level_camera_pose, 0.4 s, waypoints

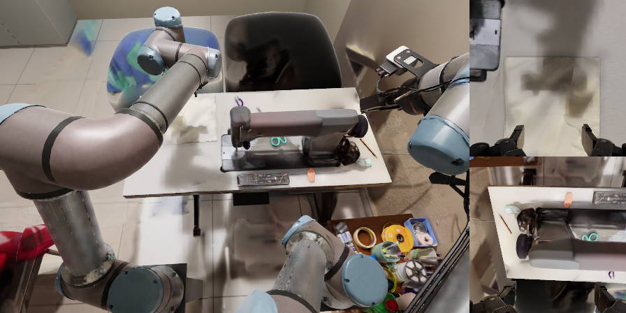R 357 463 388, -1 87 49, -100 2 -5, 88. L -192 719 665, 0 100 -1, -100 0 -8, 69. Camera 889, 0 88 48, 100 0 0
R589616347499587549400502495088 L452680416500600499400500492069

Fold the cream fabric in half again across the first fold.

L453674416500600500400500492080
